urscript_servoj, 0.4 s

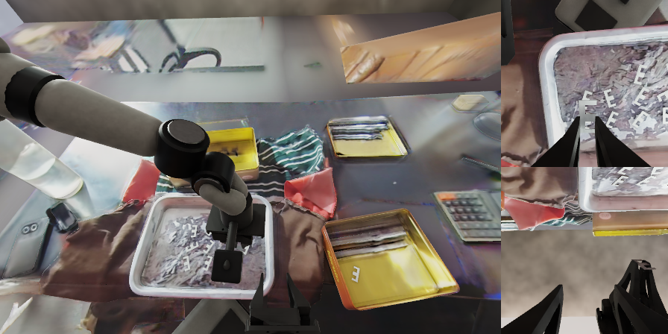R joints -63 47 -121 -114 -131 28 -38, 335 1 174, 66 61 -44, -67 74 0, 43. L joints -57 59 -80 -117 -19 -4 -64, 342 99 161, -19 -16 -97, -60 80 -2, 12. Torso joints 720. Base. Camera 280 -4 590, 42 41 -81, 67 -74 -3
servoj([-1.0921, 0.8125, -2.1178, -1.9826, -2.2842, 0.4952, -0.6589]) # right
rq_move(132) # right
servoj([-0.9884, 1.0299, -1.3970, -2.0469, -0.3306, -0.0732, -1.1084]) # left
rq_move(220) # left
set_torso([0.720])
set_base([0.000, 0.000, 0.0000])

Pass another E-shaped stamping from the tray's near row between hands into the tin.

servoj([-1.1371, 0.6761, -2.1802, -2.0748, -2.3383, 0.5116, -0.8299]) # right
rq_move(131) # right
servoj([-1.0389, 1.0811, -1.3637, -2.1174, -0.1694, 0.0342, -1.1433]) # left
rq_move(229) # left
set_base([0.000, 0.000, -0.0007])
